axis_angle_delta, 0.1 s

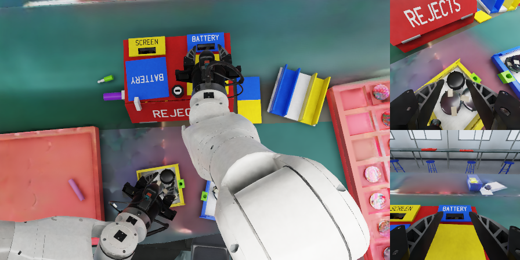R 562 10 154, 85 5 -53, 6 -100 0, 55. L 236 131 33, 50 -29 -82, -50 -86 0, 47. Camera 301 -1 868, 9 5 -99, 0 -100 -5

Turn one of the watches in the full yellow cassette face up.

right position: 0.0 0.0 0.0; gripper: 5.6
left position: 0.3 -0.2 -0.7; rotation: -0.15 0.98 0.10 0.3; gripper: 4.7
